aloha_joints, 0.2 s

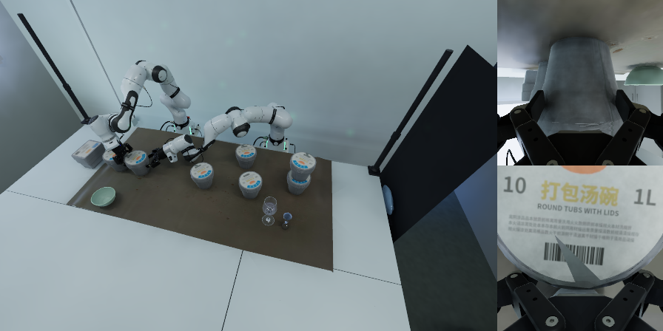R joints -6 12 -10 -115 21 121 -119, 566 -503 84, -2 26 -96, 100 5 0, 88. L joints -53 70 -22 -53 -20 185 -139, 539 -394 77, 40 -81 -44, 90 44 0, 88. Camera 1379 522 1171, -66 -16 -74, -24 97 0
[-0.923, 1.214, -0.376, -0.930, -0.353, 3.231, -2.418, 1.00, -0.105, 0.211, -0.183, -2.004, 0.359, 2.120, -2.080, 1.00]

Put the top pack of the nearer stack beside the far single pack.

[-0.920, 1.210, -0.375, -0.940, -0.358, 3.232, -2.419, 1.00, -0.107, 0.206, -0.184, -2.007, 0.355, 2.120, -2.080, 1.00]
